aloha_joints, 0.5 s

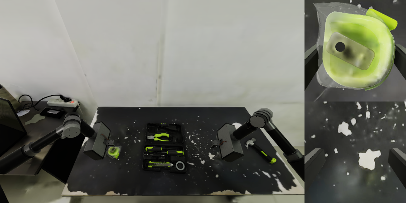R joints 128 -50 -119 -102 64 104 -43, 467 -334 101, 6 23 -97, 98 -20 1, 56. L joints -111 -65 142 -118 -43 91 26, 471 208 98, 0 -33 -94, -100 -1 0, 58. Torso joints 568. Base. Camera 143 -1 774, 73 -1 -69, 0 -100 1
[-1.935, -1.133, 2.484, -2.068, -0.745, 1.595, 0.460, 0.71, 2.232, -0.874, -2.078, -1.772, 1.110, 1.813, -0.750, 0.68, 0.568, 0.000, 0.000, 0.000]

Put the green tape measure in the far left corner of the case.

[-1.986, -1.476, 2.533, -1.819, -0.349, 1.622, -0.197, 0.54, 2.191, -0.740, -1.954, -1.658, 1.073, 1.817, -0.682, 0.61, 0.568, 0.000, 0.000, 0.000]
